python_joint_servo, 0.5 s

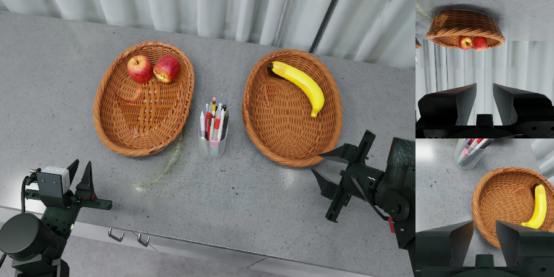R joints -5 78 61 -39 -30 107, 344 -183 185, 51 46 -72, 86 -30 42, 29. L joints 20 38 8 18 20 5, 284 293 159, 98 0 -19, 0 100 -1, 25. Camera 93 10 775, 42 5 -90, 14 -99 1
right.servo_j([-0.083, 1.357, 1.058, -0.673, -0.526, 1.862])
right.gripper.move(0.029)
left.servo_j([0.349, 0.662, 0.136, 0.318, 0.341, 0.087])
left.gripper.move(0.025)

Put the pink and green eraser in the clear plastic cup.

right.servo_j([-0.124, 1.334, 1.067, -0.719, -0.524, 1.777])
right.gripper.move(0.028)
